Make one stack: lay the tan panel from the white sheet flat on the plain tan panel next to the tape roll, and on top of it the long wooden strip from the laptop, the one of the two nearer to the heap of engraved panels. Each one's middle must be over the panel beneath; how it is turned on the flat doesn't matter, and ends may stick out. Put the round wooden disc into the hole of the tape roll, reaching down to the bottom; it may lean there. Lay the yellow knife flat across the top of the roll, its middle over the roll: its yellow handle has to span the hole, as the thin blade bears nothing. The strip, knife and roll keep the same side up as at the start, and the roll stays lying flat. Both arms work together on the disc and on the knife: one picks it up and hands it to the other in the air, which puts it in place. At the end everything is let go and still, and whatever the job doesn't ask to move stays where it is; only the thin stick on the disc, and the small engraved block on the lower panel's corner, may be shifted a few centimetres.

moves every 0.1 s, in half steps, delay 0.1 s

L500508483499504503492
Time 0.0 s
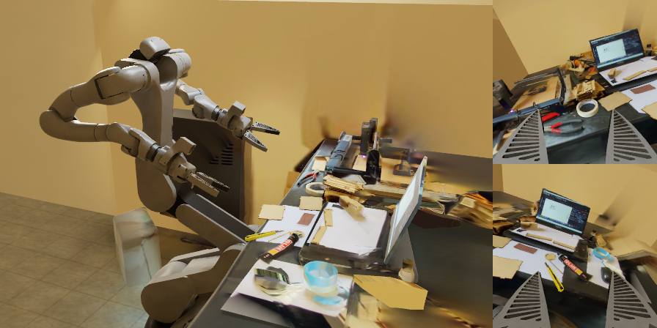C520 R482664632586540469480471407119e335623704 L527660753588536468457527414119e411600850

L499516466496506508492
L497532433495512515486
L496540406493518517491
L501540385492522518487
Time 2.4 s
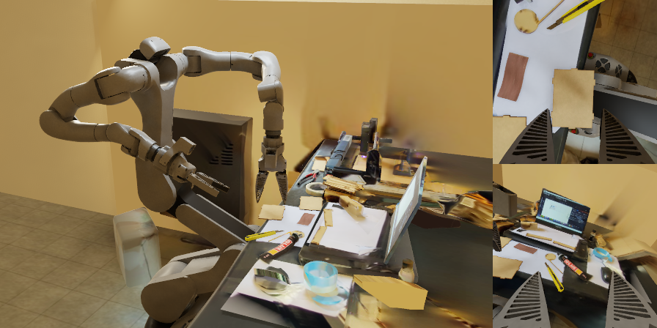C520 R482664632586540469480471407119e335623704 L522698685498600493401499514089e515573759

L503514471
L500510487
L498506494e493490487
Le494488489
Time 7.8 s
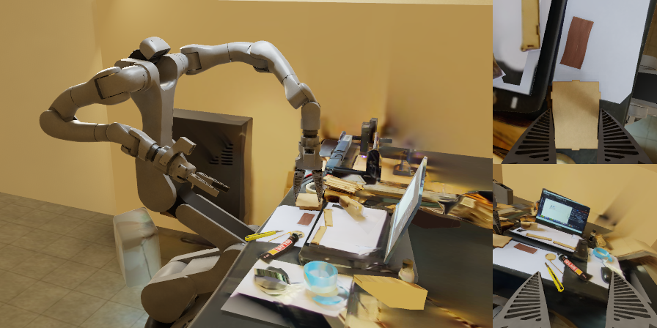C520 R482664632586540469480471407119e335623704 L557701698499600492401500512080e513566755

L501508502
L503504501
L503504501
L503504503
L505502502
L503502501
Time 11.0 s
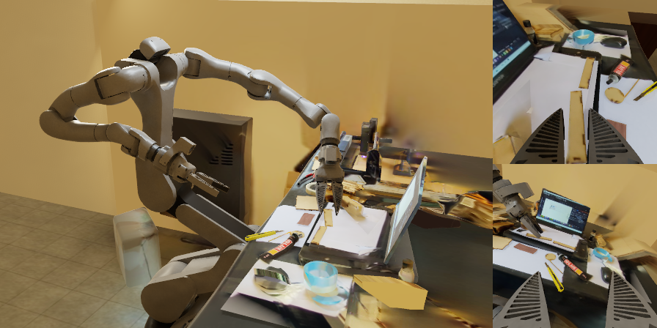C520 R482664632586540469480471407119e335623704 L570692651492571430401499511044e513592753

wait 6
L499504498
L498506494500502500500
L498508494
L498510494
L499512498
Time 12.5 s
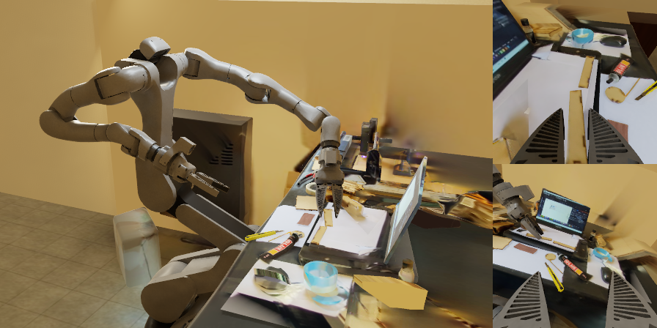C520 R482664632586540469480471407119e335623704 L570695651491571430401499512044e511594749

L500506500
L500504500
L499504498
L499506498
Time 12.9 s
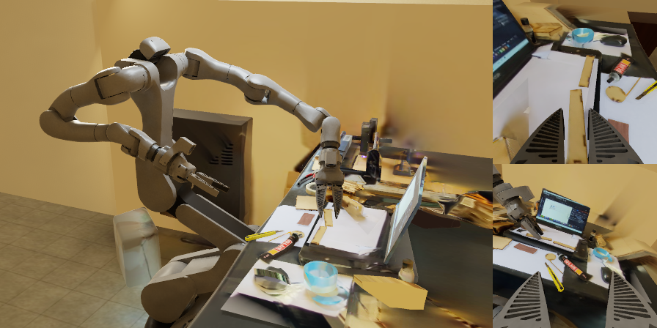C520 R482664632586540469480471407119e335623704 L570695651491570430401499512044e511595748

L497506499
L500500500
hold
hold
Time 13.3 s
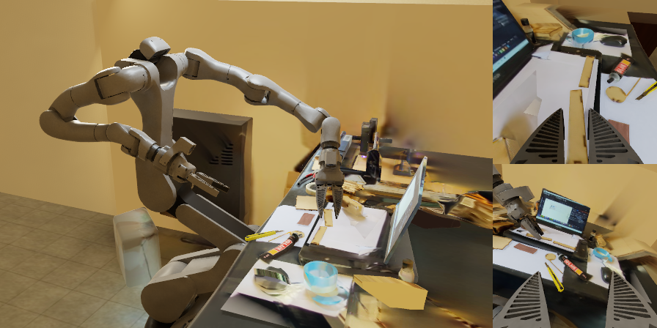C520 R482664632586540469480471407119e335623704 L570695650491570429401499512044e510595747

hold
L500502500500500500470
L500504500500500500470
L501504502500500500487
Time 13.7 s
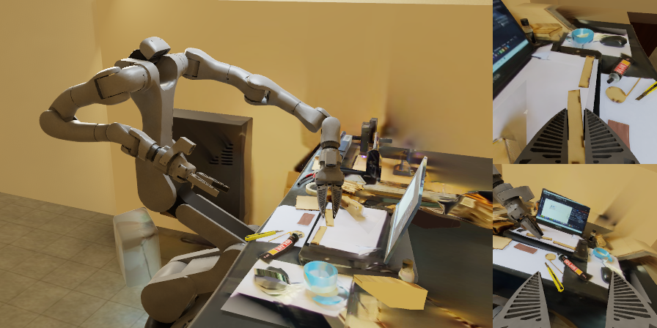C520 R482664632586540469480471407119e335623704 L570695650491570429401499512028e510595747

L500502500500500500487
L500502500500500500487
hold
hold
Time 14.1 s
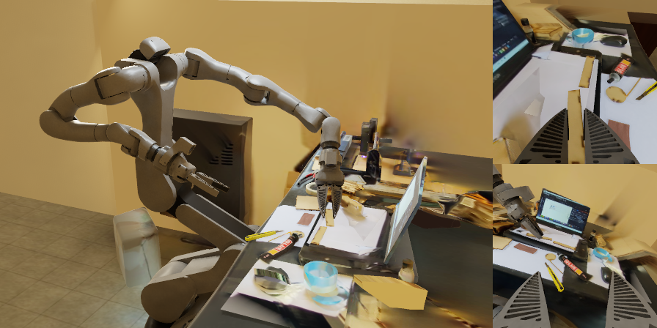C520 R482664632586540469480471407119e335623704 L570695650491570429401499512028e510595747

hold
L495496504
L492488507
L488482532
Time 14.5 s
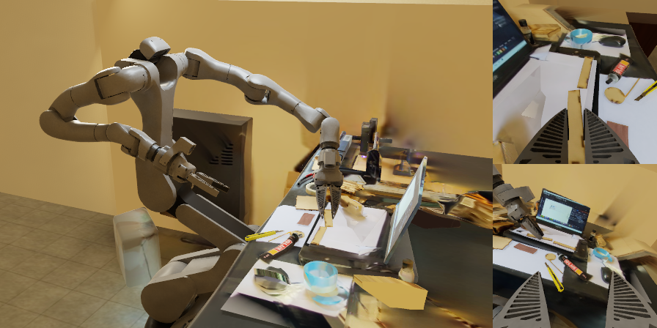C520 R482664632586540469480471407119e335623704 L568695650490570429401500513028e512594751

L487474547
L485478582500500500490
L483484606
L484494627500500500490
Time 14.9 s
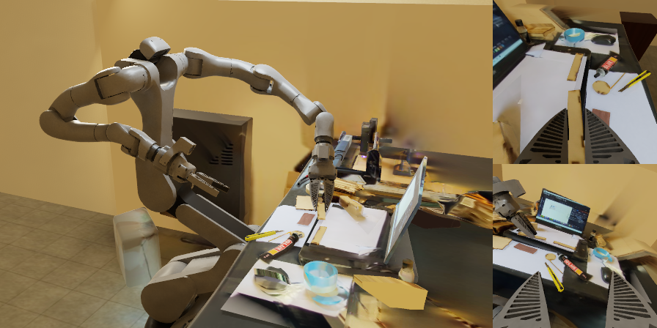C520 R482664632586540469480471407119e335623704 L563692661489570430401499514028e516588770

L484498633500502500490
L486502622e480506616
L484508610e475514602
L480536594501500502490
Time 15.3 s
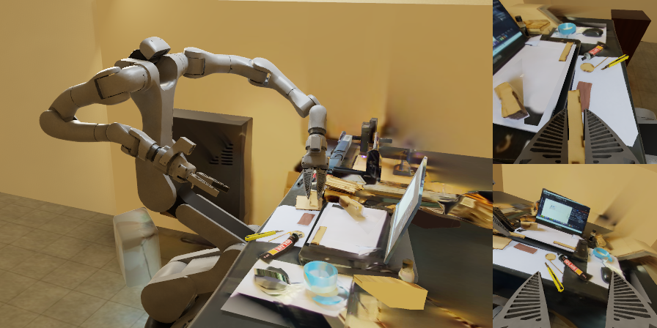C520 R482664632586540469480471407119e335623704 L559692685489570430401500516028e515586792

L484538569
L490530538
L495528521
L498520507
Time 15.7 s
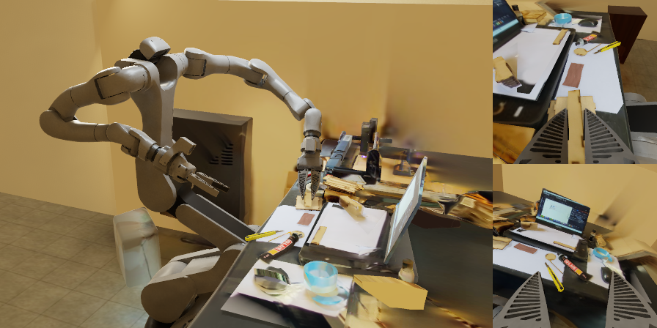C520 R482664632586540469480471407119e335623704 L556699697488571430401500517028e512589801

L501514504
L500506500
hold
hold
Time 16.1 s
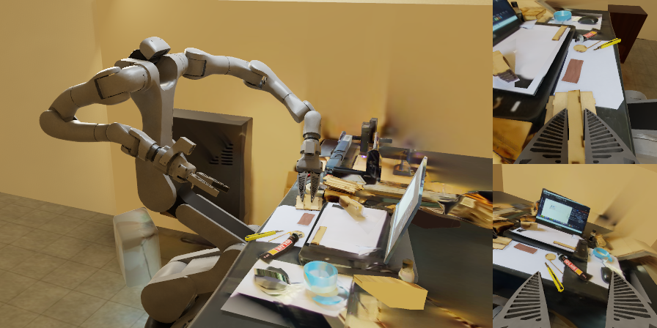C520 R482664632586540469480471407119e335623703 L556701698488571430401500517028e512590800

hold
R513508502505494502476 L502500499498500501514
R529514503510486505476 L502500499498500501514
R559522504517474507465 L500490500501498502512
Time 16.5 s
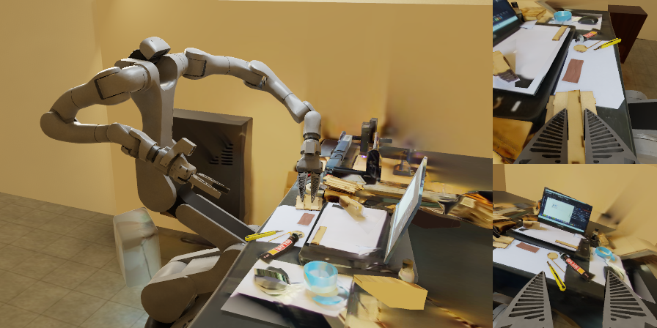C520 R483666632587542473483473405099e338628700 L557701698488570430401500517034e512590801

R583528507524466508478 L496478501
R601532504526460514482 L499464515502492506500
R609532502523458517495 L502456529505486509500
R604526495511460524500 L502450552510476517500
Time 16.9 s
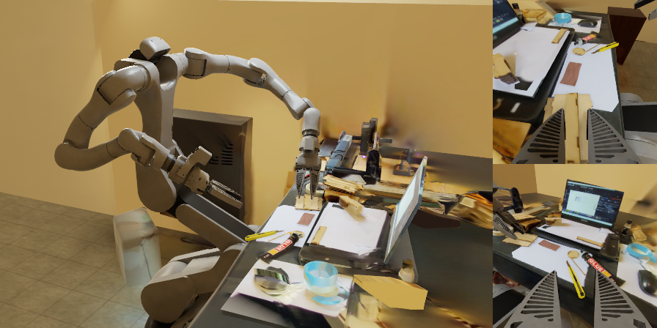C520 R498675636585553504510491401064e358652675 L555697699488571431401497514040e511587804

R597526491499462532500 L501448568512468523500
R578518491487468534500 L499452587516462528500
R563510480478476533500 L498454596520458531500
R551506482478480529500 L500456600520456533500
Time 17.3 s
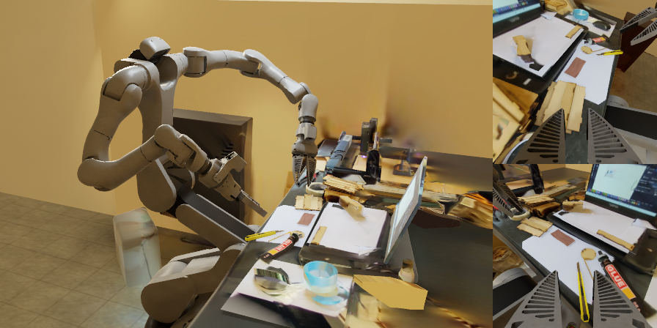C520 R515685639563574524539497408062e390652634 L553687715490576436404476487040e505578815

R548498474479484524500 L497456599518456534500e466476542
R547498477481484524500 L497460588516462528500e470484534
R549498476481486524500 L489476582516466528500
R556490465476488523500e618354409 L492482560512474521500
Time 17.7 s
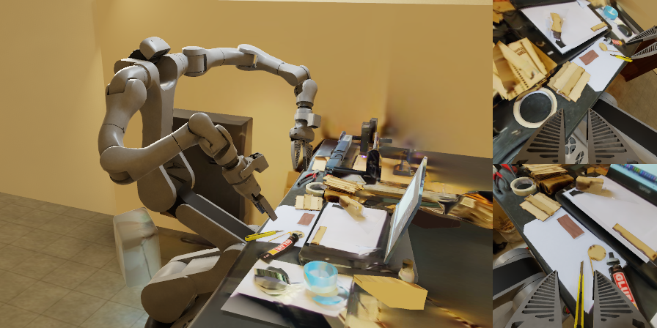C520 R520690642545585526552498415062e409640618 L552681731489581443416461461040e500573821

R561484457475488524500e629368445 L501478540507482513500
R573480459473484525500e648378479 L503486520502490506500
R580478469475480526500e656386510 L505492507
R591482480477478525500e653400537 L502496499
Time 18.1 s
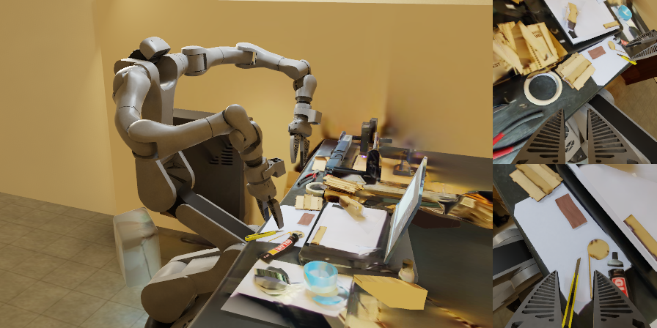C520 R525697638520597516563500422062e434618611 L551678738489583445424457451040e498571822

R597486491480480520500e643416562 L501496497
R584496504489486510500 L501496497
R565510509493490505500 L502496499
R534520507
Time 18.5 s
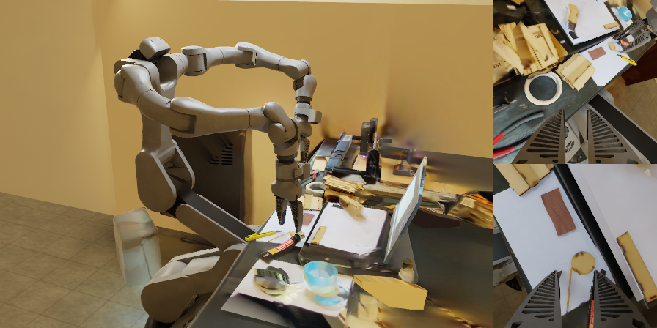C520 R538698636508599508570500429062e454608618 L551678738489583445424457451040e498571823

R520518508
R509512501
R503508501
hold
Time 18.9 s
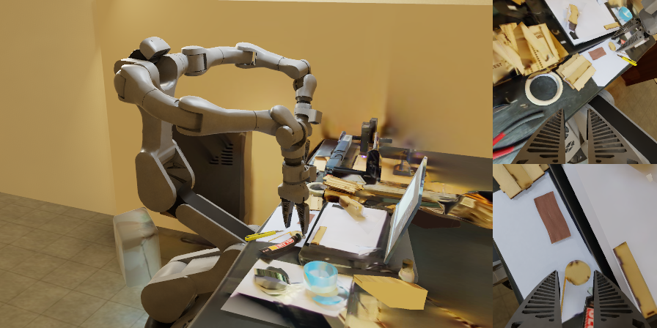C520 R542700637507599507571500430062e458608623 L551678738489583445424457451040e498571823

hold
hold
hold
hold
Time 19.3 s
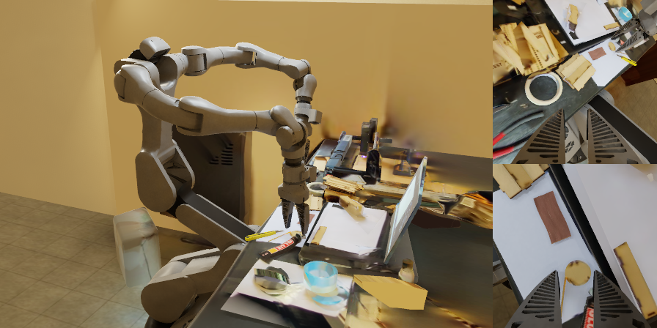C520 R542701637507599507571500430062e458608623 L551678738489583445424457451040e498571823

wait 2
R504502499
R506506498
R508506499
R504504501
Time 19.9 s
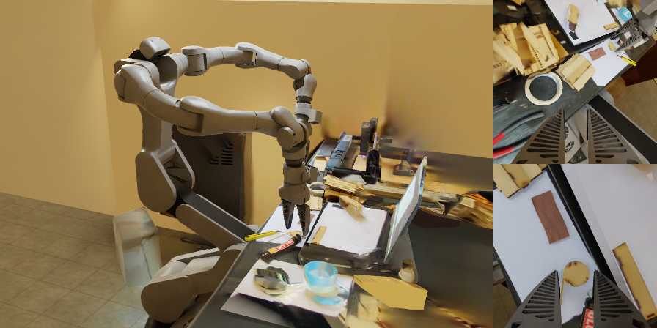C520 R543702637507600507571500430062e458609623 L551678738489583445424457451040e498571823

R501506502
R499510503
R498508501e501490496
R500504500e501488496
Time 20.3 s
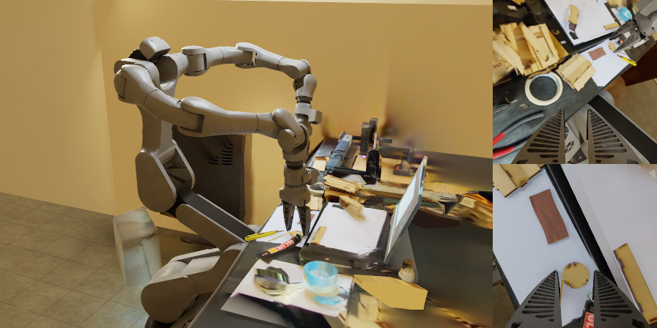C520 R543703637507600507572500430062e459609624 L551678738489583445424457451040e498571823

R500500500
R500500500
R498500501
hold
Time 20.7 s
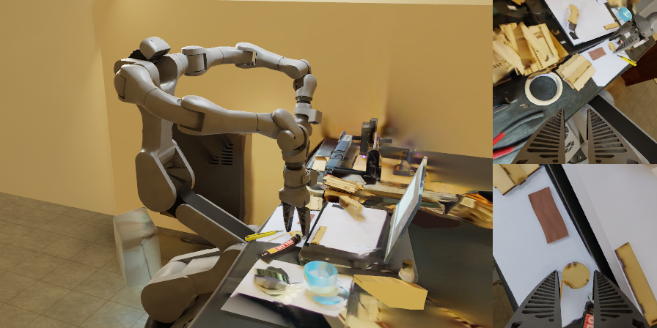C520 R543704637507600507571500430062e459608624 L551678738489583445424457451040e498571823

R496500501501500502473
R498500501501500502473
R500500500500500500486
R499500503500500500489
